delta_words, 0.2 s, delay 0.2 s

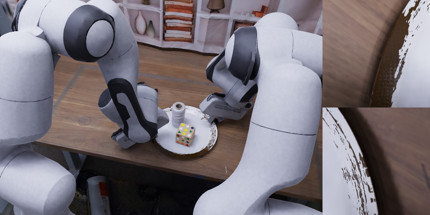R 204 873 768, -48 87 -15, 83 50 26, 13. L -38 877 692, 47 87 15, 83 -50 26, 14. Camera 897, 0 72 69, 100 0 0

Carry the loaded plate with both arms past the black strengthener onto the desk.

R left 1 up 1 tipaway 0 close 13 L up 1 tipaway 0 close 14
